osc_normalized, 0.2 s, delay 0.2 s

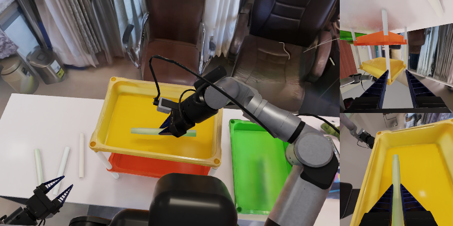R 379 72 400, -13 70 -70, 99 1 -16, 21. L 213 429 229, 80 -58 -18, 59 81 0, 51. Camera 7 2 1204, 48 5 -87, 8 -100 -1

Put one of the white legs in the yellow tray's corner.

[0.139, -0.079, 0.161, -0.034, 0.133, -0.256, 1.00, 0.000, 0.000, 0.000, 0.000, 0.000, 0.000, 0.00]
